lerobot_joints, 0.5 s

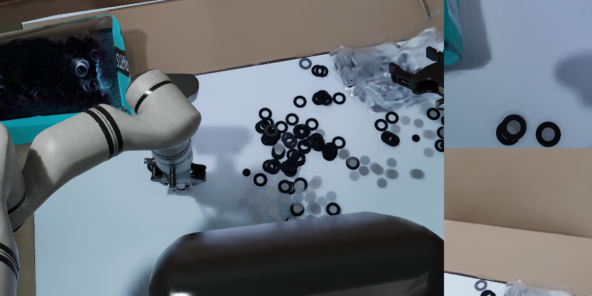R joints 0 122 -58 -95 -128 -66 130, 425 -318 142, 77 24 -60, 28 -96 -2, 63. L joints -64 -107 144 58 114 68 -229, 319 82 15, 0 0 -100, -17 -99 0, 16. Camera 45 51 928, 34 -5 -94, -15 -99 0
{"right_j1.pos": 0.2, "right_j2.pos": 121.6, "right_j3.pos": -58.4, "right_j4.pos": -95.2, "right_j5.pos": -128.3, "right_j6.pos": -65.7, "right_j7.pos": 130.0, "right_grip.pos": 100, "left_j1.pos": -63.9, "left_j2.pos": -107.4, "left_j3.pos": 144.3, "left_j4.pos": 58.2, "left_j5.pos": 113.5, "left_j6.pos": 68.5, "left_j7.pos": -229.5, "left_grip.pos": 25}

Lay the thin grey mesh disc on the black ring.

{"right_j1.pos": 0.2, "right_j2.pos": 121.6, "right_j3.pos": -58.4, "right_j4.pos": -95.2, "right_j5.pos": -128.3, "right_j6.pos": -65.7, "right_j7.pos": 130.0, "right_grip.pos": 100, "left_j1.pos": -64.3, "left_j2.pos": -107.7, "left_j3.pos": 143.9, "left_j4.pos": 57.0, "left_j5.pos": 113.3, "left_j6.pos": 68.3, "left_j7.pos": -228.7, "left_grip.pos": 16}
